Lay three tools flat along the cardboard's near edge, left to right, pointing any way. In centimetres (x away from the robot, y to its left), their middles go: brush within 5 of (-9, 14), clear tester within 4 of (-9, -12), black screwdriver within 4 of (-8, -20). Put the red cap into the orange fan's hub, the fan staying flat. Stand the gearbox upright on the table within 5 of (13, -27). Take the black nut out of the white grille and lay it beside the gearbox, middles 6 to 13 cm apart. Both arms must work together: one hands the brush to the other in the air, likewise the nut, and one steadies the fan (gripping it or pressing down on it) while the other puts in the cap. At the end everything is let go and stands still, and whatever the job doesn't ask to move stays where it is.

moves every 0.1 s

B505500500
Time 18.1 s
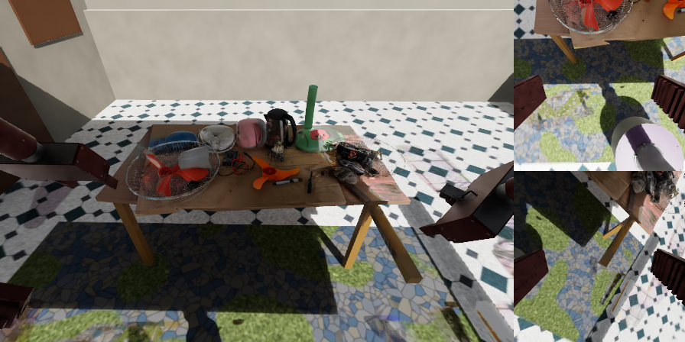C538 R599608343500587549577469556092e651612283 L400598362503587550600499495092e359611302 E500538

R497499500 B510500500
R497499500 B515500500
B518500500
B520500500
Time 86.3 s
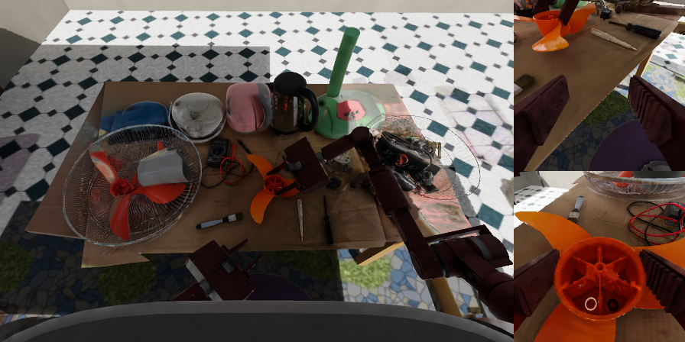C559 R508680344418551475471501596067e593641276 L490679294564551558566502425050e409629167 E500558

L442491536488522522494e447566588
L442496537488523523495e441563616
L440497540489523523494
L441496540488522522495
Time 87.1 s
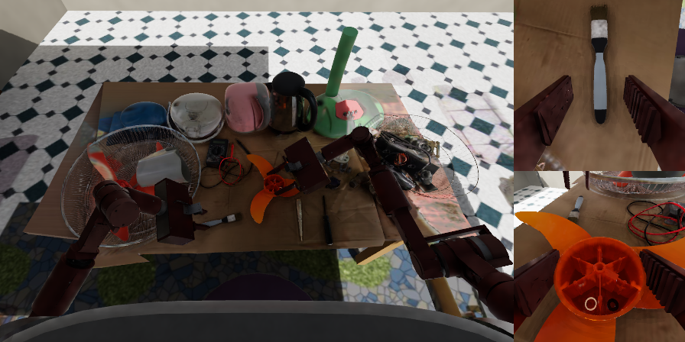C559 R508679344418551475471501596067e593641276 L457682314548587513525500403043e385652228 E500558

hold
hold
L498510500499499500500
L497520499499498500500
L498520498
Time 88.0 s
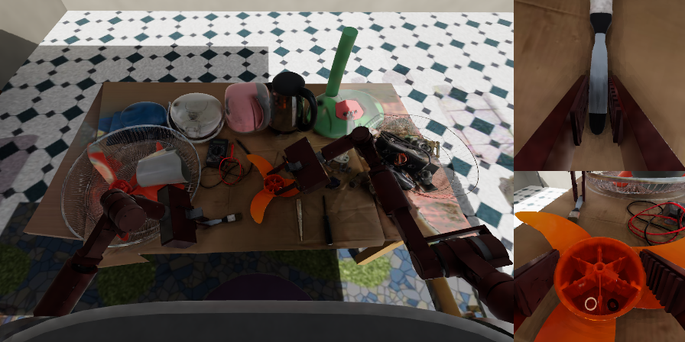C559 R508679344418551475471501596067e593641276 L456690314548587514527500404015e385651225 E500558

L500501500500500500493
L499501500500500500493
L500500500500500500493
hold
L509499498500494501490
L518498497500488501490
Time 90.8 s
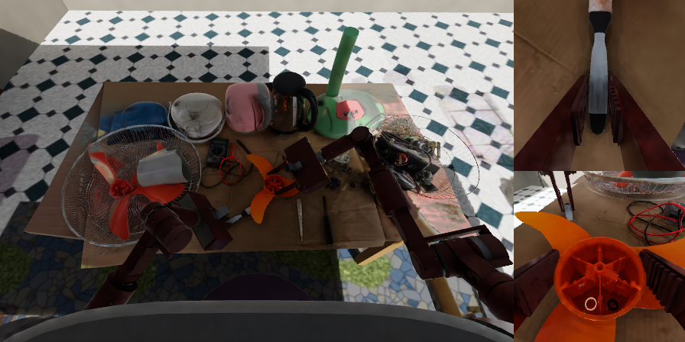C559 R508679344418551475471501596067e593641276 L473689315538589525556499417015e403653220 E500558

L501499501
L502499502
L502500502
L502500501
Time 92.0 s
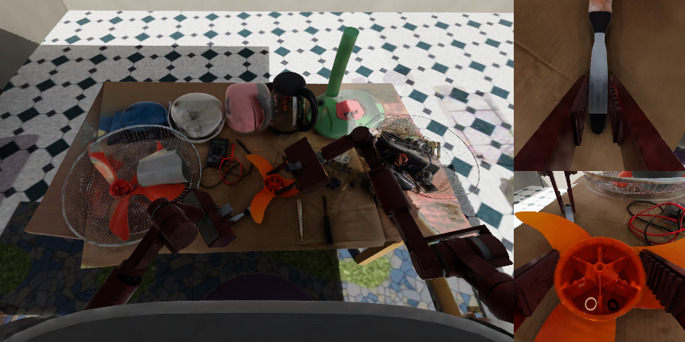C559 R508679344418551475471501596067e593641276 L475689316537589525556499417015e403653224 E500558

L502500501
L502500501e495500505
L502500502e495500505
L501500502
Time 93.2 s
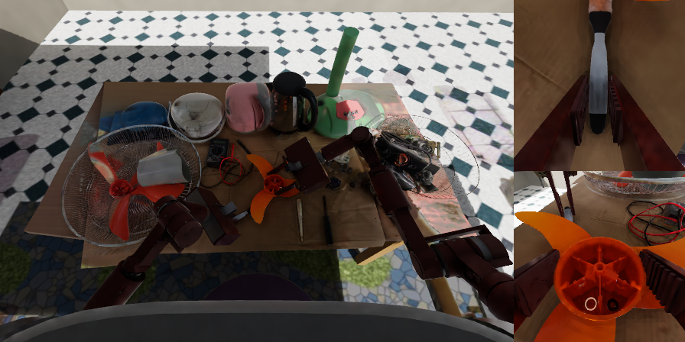C559 R508679344418551475471501596067e593641276 L478689318538589525556499417015e403653228 E500558

L501500502
L502500501
L502500501
L502499502
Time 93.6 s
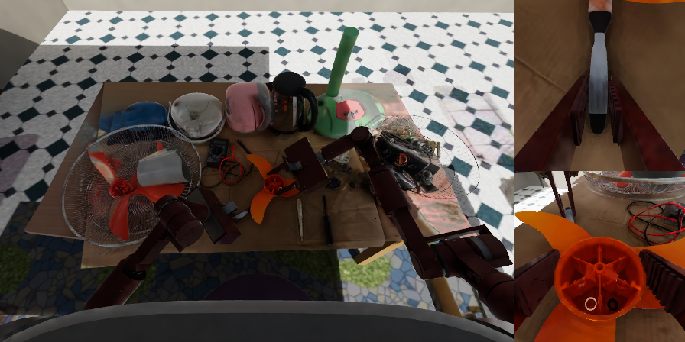C559 R508679344418551475471501596067e593641276 L478689318537589525556499417015e403653229 E500558

L503499502
L503500501
L502500501e496500504
L501500501e495500505
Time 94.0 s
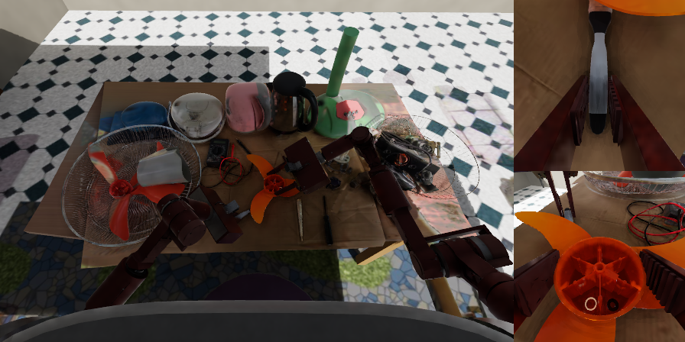C559 R508679344418551475471501596067e593641276 L480689319538589525556499417015e403653230 E500558

L501500502
L502500502
L502499502
L502499501
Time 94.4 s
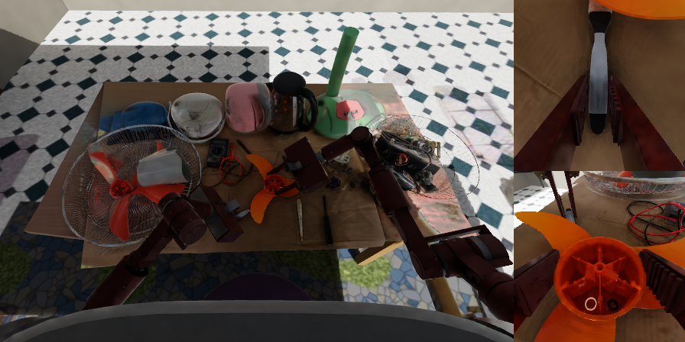C559 R508679344418551475471501596067e593641276 L480689319537589525556499417015e402653231 E500558

L502500501
L502500501
L502500501
L502500502
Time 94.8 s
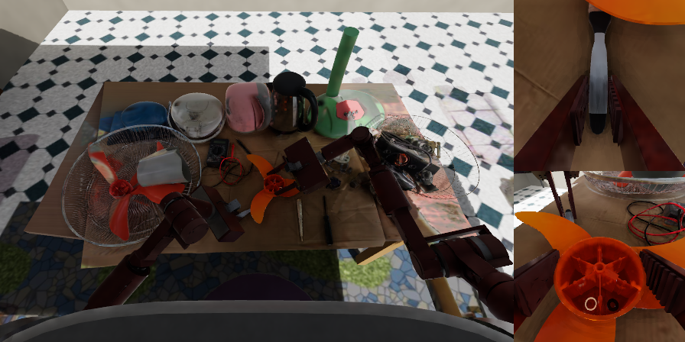C559 R508679344418551475471501596067e593641276 L481689320537589525556499417015e403653232 E500558

L502499502e496500505
L503499501e495500506
L502500502
L502500502
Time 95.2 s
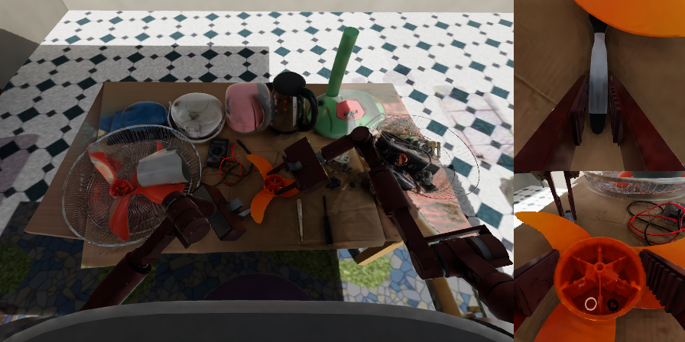C559 R508679344418551475471501596067e593641276 L482689320537589525556499417015e402653233 E500558

L502500501
L502500501
L502499502
L501499502
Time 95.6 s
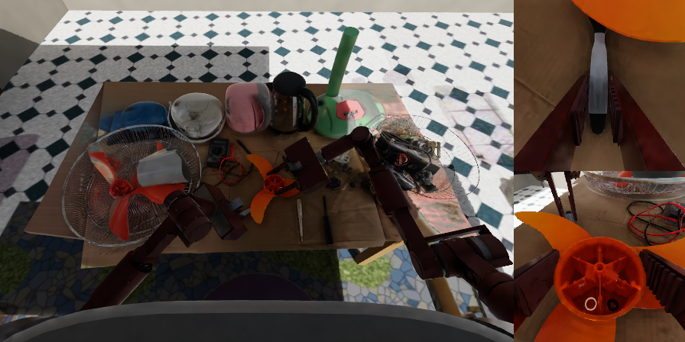C559 R508679344418551475471501596067e593641276 L483689321537589525556499417015e403653234 E500558

L502500501
L502500501
L502500501e496499505
L502500502e495499506
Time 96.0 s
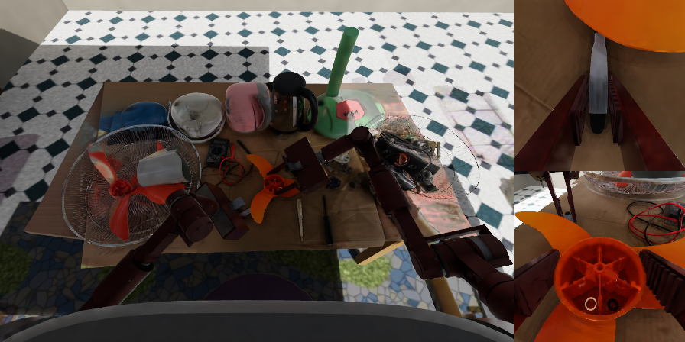C559 R508679344418551475471501596067e593641276 L484689321538589525556499417015e403652235 E500558

L501500502
L502499501
L502500501
L502500502
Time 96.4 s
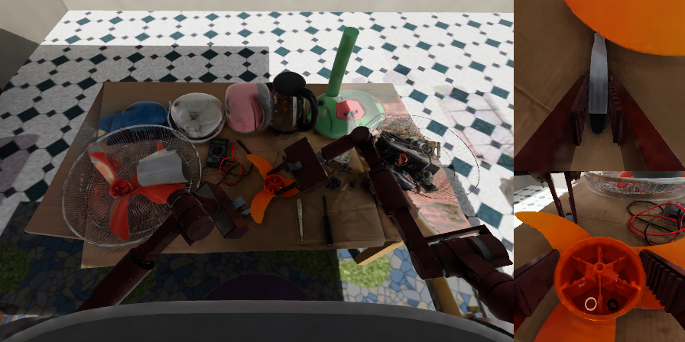C559 R508679344418551475471501596067e593641276 L484689322537589525556499417015e402652236 E500558

hold
hold
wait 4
L498500504
L495500507
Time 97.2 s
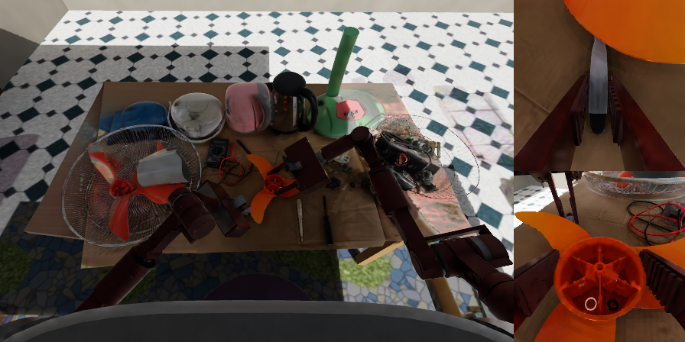C559 R508679344418551475471501596067e593641276 L485688323538589525556499417015e403652238 E500558

L494499509
L494500510
L494500510501500500490
L493500509
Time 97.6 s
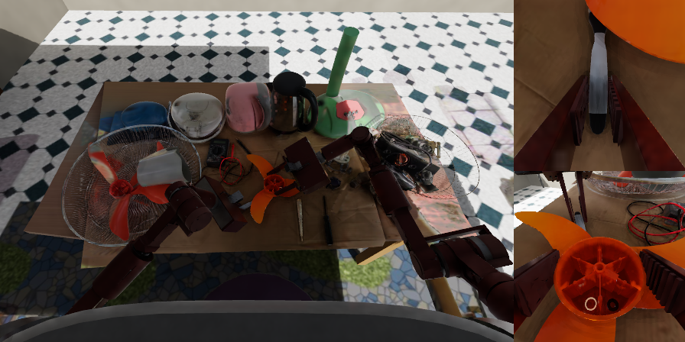C559 R508679344418551475471501596067e593641276 L482688327538589525556500417015e402652240 E500558

L494500509
L494500510
L493500510
L493500510
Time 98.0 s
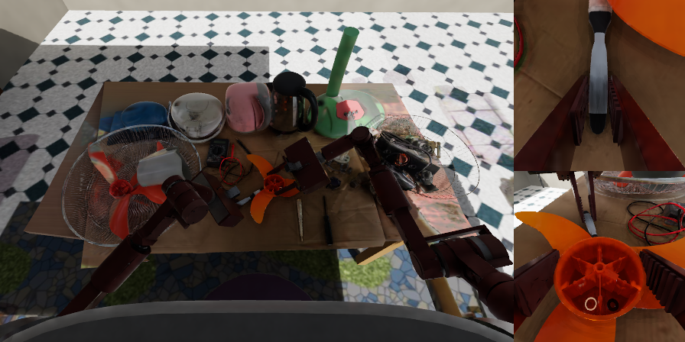C559 R508679344418551475471501596067e593641276 L480688330538589525556500417015e401652242 E500558

L494500509
L494499509
L496499506
L499500502e494499502
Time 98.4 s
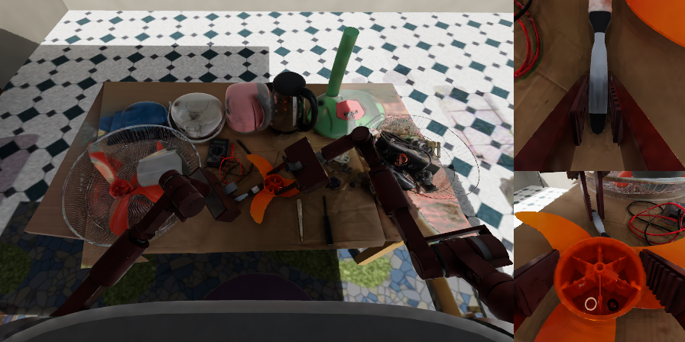C559 R508679344418551475471501596067e593641276 L478688333538589525556500417015e400651244 E500558

Le495500501
hold
hold
hold
L500500495501500499490
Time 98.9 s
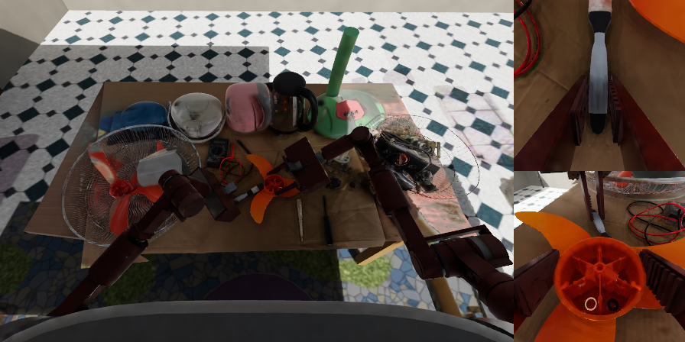C559 R508679344418551475471501596067e593641276 L478688333538589525556500417015e398651244 E500558

L500499490
L492499486501500498490
L485499486502500497490
L483500486
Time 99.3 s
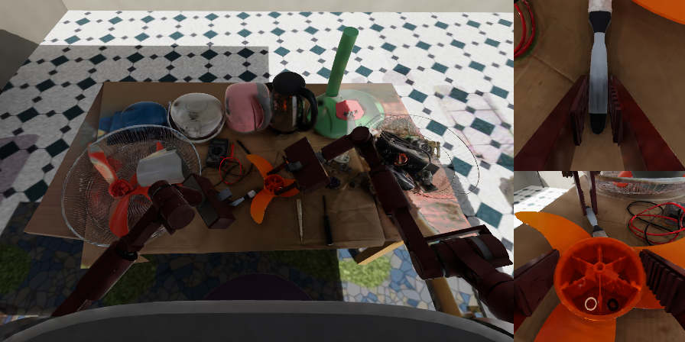C559 R508679344418551474471501596067e593641276 L474688328540587527556500417015e394652238 E500558

L485499487501500498490
L492499492
L497501497
hold
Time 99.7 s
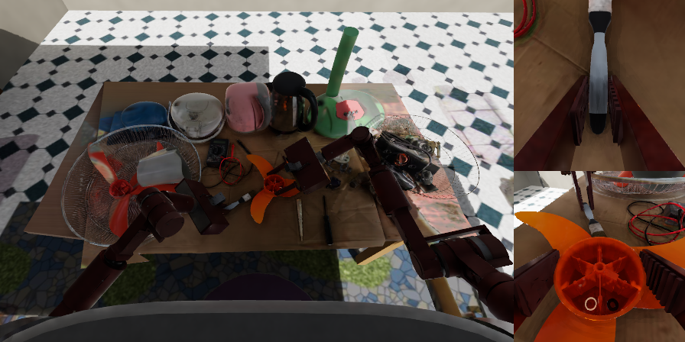C559 R508679344418551474471501596067e593641276 L471688325542586528556500417015e391652234 E500558

hold
L500499498497499504490
L500498497495499508490
L500497498495499508490
L500497498495498507490
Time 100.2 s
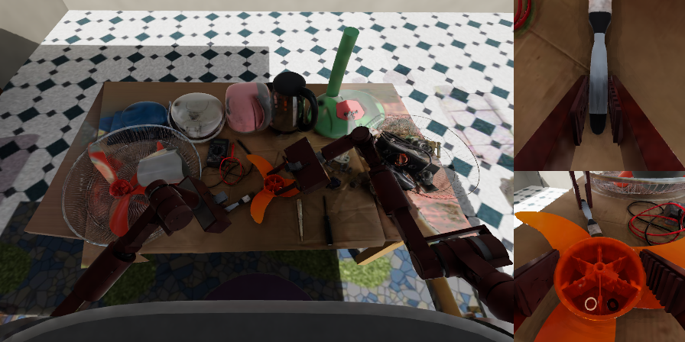C559 R508679344418551474471501596067e593641276 L471687324533592523558500418015e395652239 E500558

L506498499497497504490
L512499499
L514500498500498500490
L514500498500497500490
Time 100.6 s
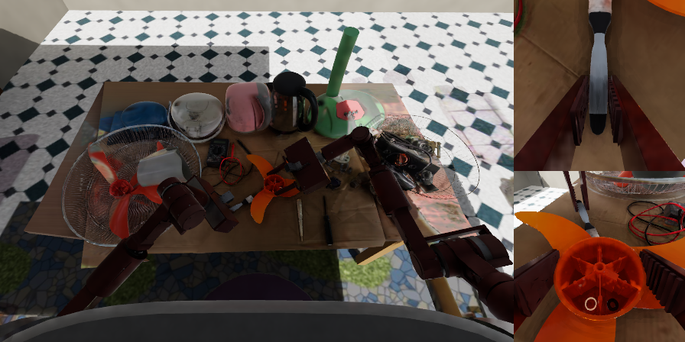C559 R508679344418551474471501596067e593641276 L475686324530593522561500421015e400652241 E500558

L514500498500497500490
L513500499500497500490
L512500501
L512501503
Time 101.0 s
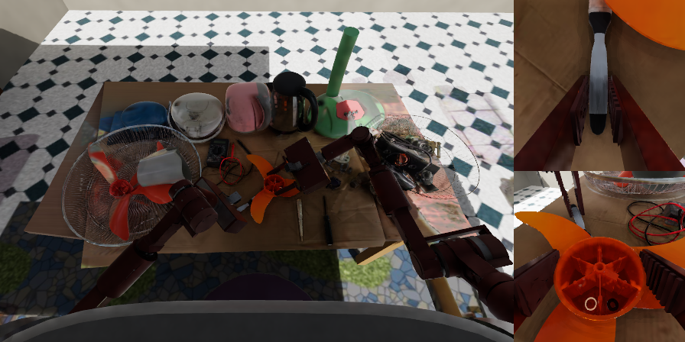C559 R508679344418551474471501596067e593641276 L479687323529593523563499423015e404652241 E500558

L511501506
L509500507e499497514
L508499507e497497515
L507500508
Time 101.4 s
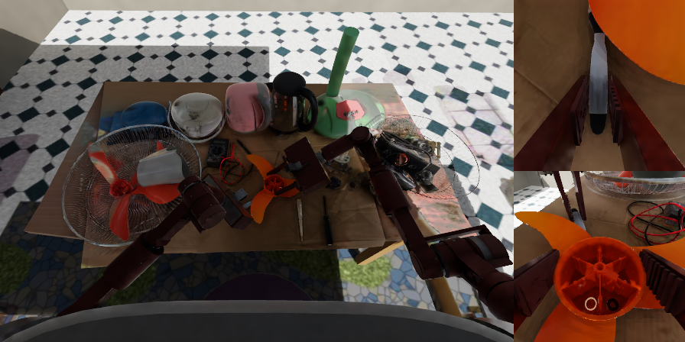C559 R508679344418551474471501596067e593641276 L484687326529593523564500423015e405651246 E500558

L505500505
L502499501
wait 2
L500501500
L500503500
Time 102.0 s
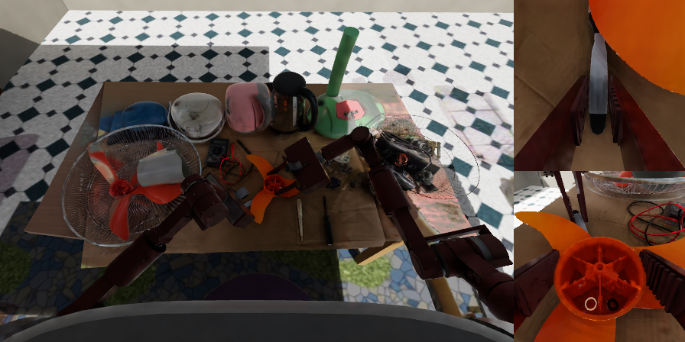C559 R508679344418551474471501596067e593641276 L485687327529593523564500423015e406651247 E500558

hold
hold
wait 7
L500502500
L500503500
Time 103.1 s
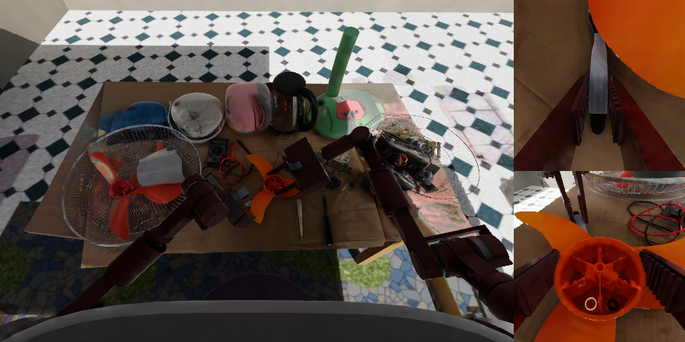C559 R508679344418551474471501596067e593641276 L485687327529593524564500423015e406651247 E500558

L500502500
L500502500
L500500500
L500500500
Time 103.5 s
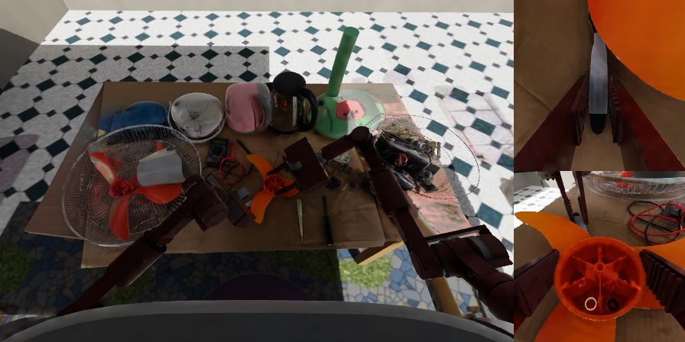C559 R508679344418551474471501596067e593641276 L485688328529593524564500423015e406651247 E500558

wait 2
L498499502
L496499504
L494500505500498500490
L493500506500497500490
L493500506500497500490
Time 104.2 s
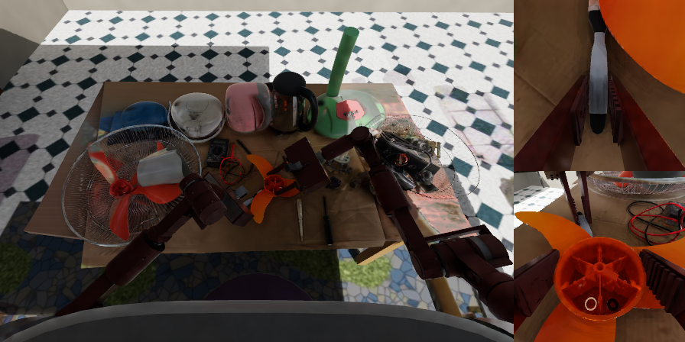C559 R508679344418551474471501596067e593641276 L483688329529593524565499424015e405650247 E500558

L494500505e492499505
L494500505500497500490e491499506
L493500506500497500490
L494500506500498500490
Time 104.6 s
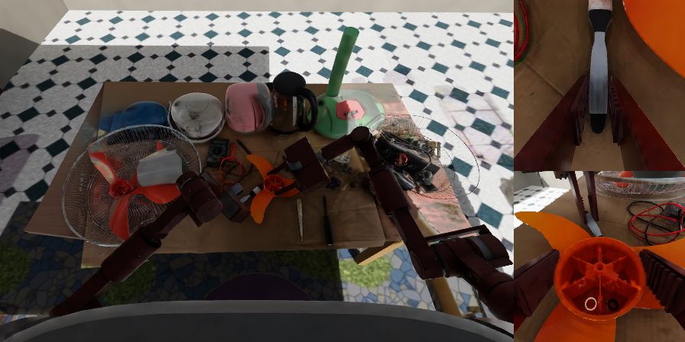C559 R508679344418551474471501596067e593641276 L481688331528593525568500427015e403650249 E500558

L493500506500498500490
L499499500
L505498494
L504499496
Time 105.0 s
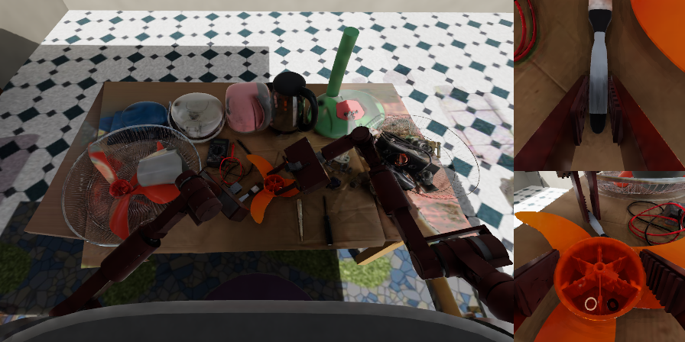C559 R508679344418551474471501596067e593641276 L480688331527593525569500428015e403650249 E500558

L502500499
hold
hold
L492499493
L484498487501499499490
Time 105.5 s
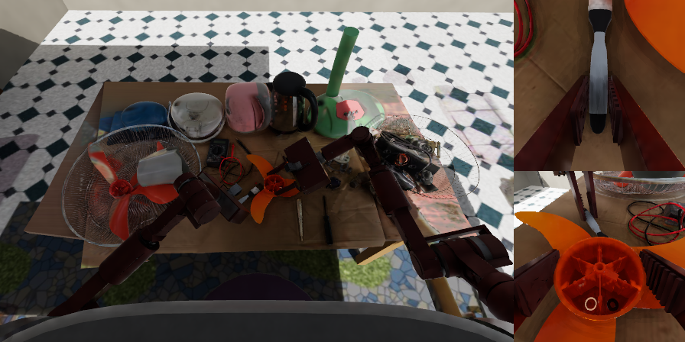C559 R508679344418551474471501596067e593641276 L480687330528593526569499428015e402650248 E500558

L480500483
L479500482
L477499481501507499490
L475499481502513498490
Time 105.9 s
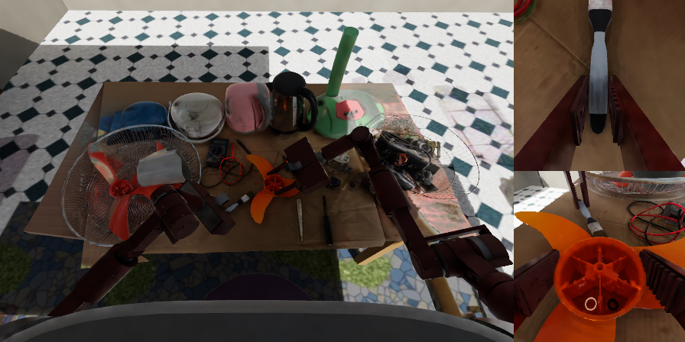C559 R508679344418551474471501596067e593641276 L471687323529592526566500425015e393651240 E500558

L471500482502521497490
L469499482502527497490
R500502500 L472501485501524497490
R501505500 L477503487501521498490
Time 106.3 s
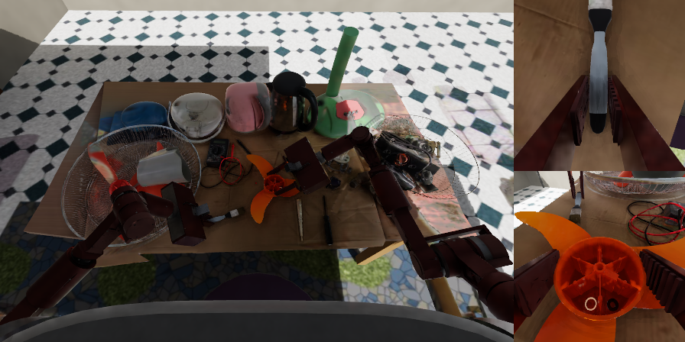C559 R508680344418551474471501596067e593641276 L458687314542590514533500406015e374648236 E500558

R501507500 L487507493501511499490
R500507500 L495511498
R500507500 L499507500500500500518
R501507500 L500502500500501500518
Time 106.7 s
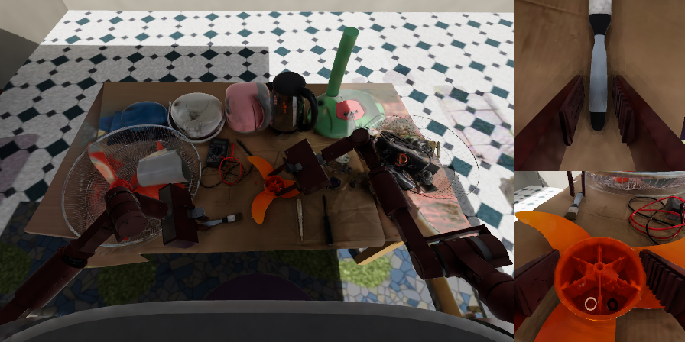C559 R509682344418551475471501596067e593641276 L456689314544589513528500404028e369646235 E500558

R500504500 L500500500500501500509
hold
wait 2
L500483500
L500467500
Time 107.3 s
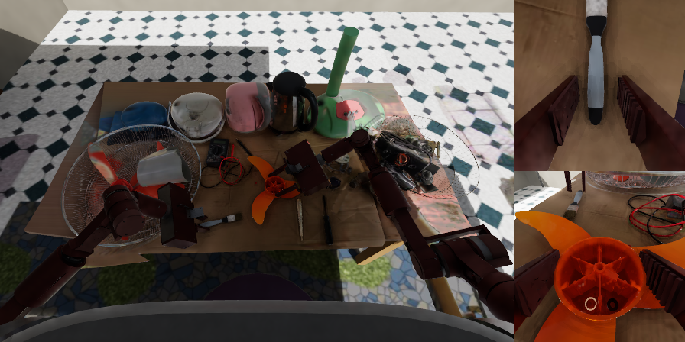C559 R509683344418551475471501596067e593641276 L456685313543589512527500404032e371646238 E500558

L517466516500499500500
L533471532500498500500
L544483543500497501496
L549494547500497501500
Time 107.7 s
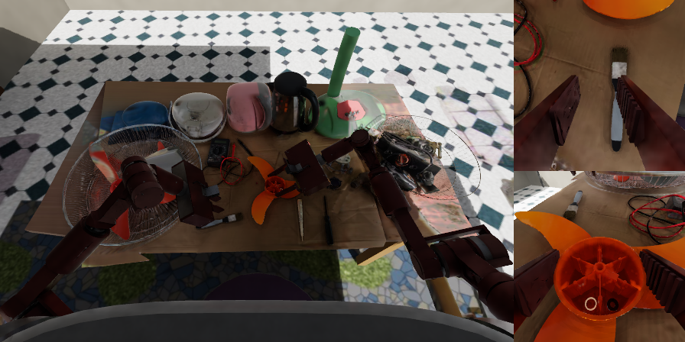C559 R509683345418551475471501596067e593641276 L470676327542590513531499405030e383646255 E500558

L551497548500497501495
L550497548500497501500
L549500547500497501495
L549504546500497500495
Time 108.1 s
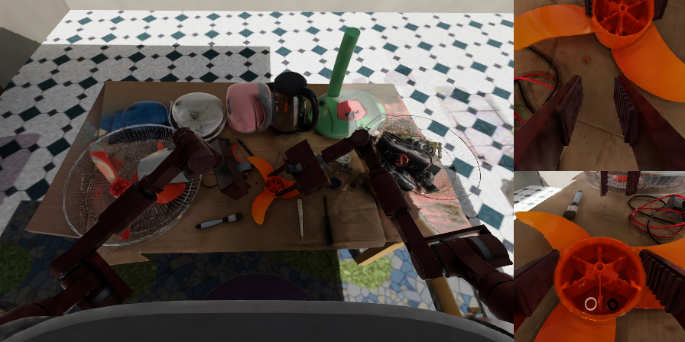C559 R509683345418551475471501596067e593641276 L490677346540590514535499406025e401641272 E500558

L532516530
L515526514
L505517504e499498503
L502505500e497498504
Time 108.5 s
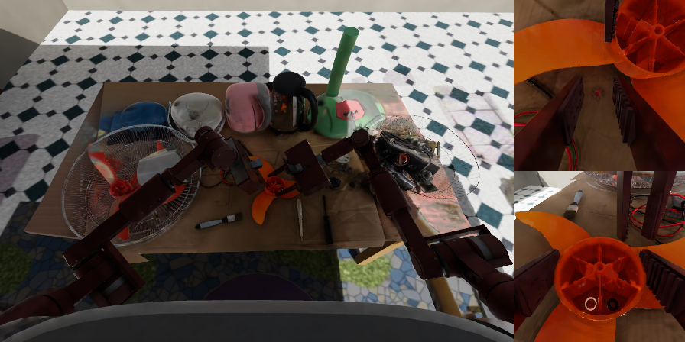C559 R509683345418551475471501596067e593641276 L497684352540591514536499407024e407639277 E500558

hold
hold
hold
L499501500498501507500
L498503500496503514500
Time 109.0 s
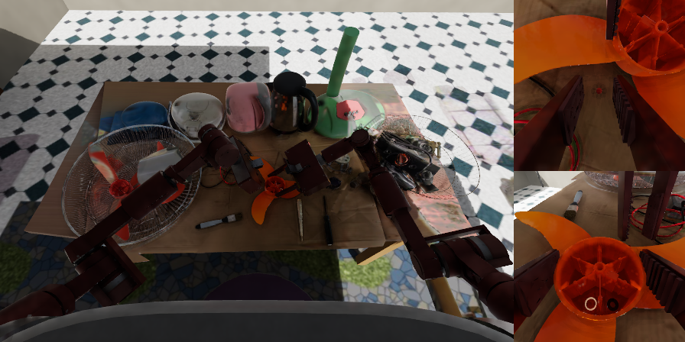C559 R509683345418551475471501596067e593641276 L496685352534593512535500406024e409636280 E500558

L499503501494504520493
L498504501492505524493
L500504501494504518500e528467530
L501505501497502511500e515476520
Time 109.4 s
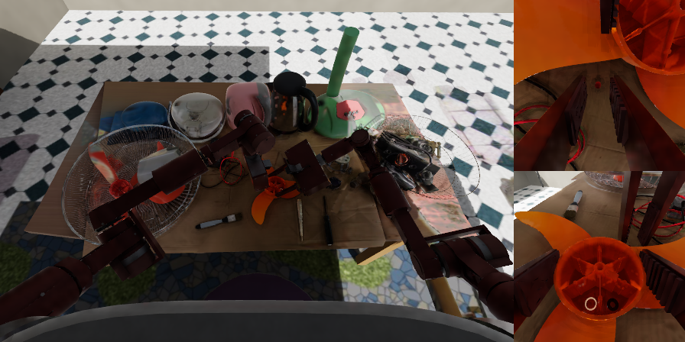C559 R509683345417551475471501596067e593641276 L496687352507600502529500404019e421625292 E500558

L500508502499501505500
L501508501
L500505500
Le496498503
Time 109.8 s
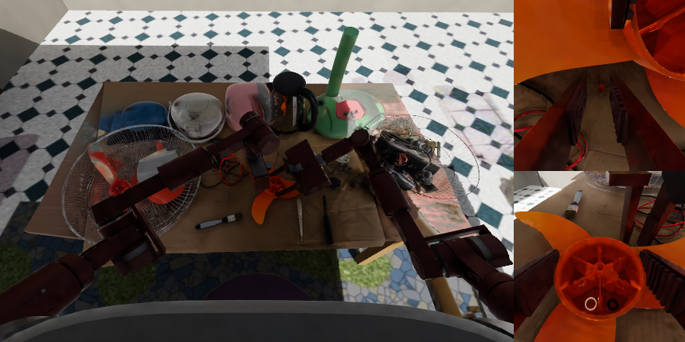C559 R509683345418551475471501596067e593641276 L496690352505600501529500404019e422622293 E500558

Le496498503
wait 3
L501501499
L501502499
hold
L500502500e494496506
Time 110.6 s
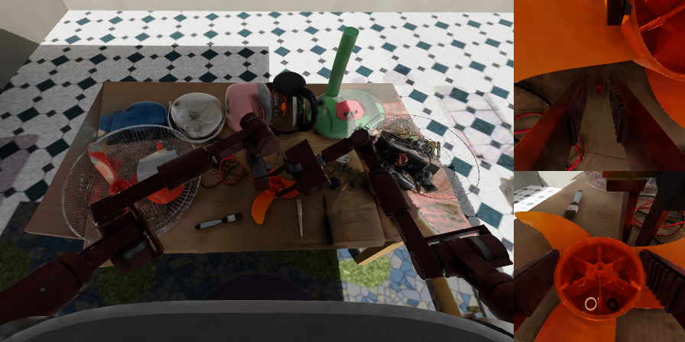C559 R509683345418551475471501596067e593641276 L496691352505600501529500404019e422622294 E500558

L500502500e493494507
L500500500
L500500500
hold
